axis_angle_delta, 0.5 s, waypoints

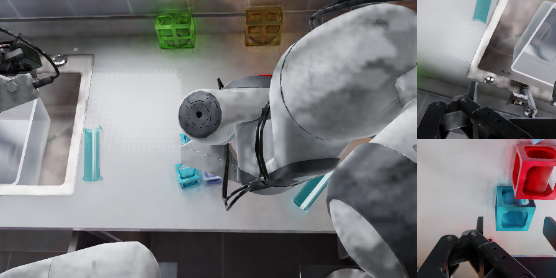R 373 7 66, 36 -14 -92, 33 94 -2, 70. L 349 402 313, 27 11 -96, -39 92 0, 88. Camera -2 2 912, 37 7 -92, 2 -100 -7

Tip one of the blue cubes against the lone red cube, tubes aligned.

right position: -0.3 0.4 -0.3; rotation: 0.85 -0.48 -0.20 1.0; gripper: 7.0
left position: 0.0 0.0 0.0
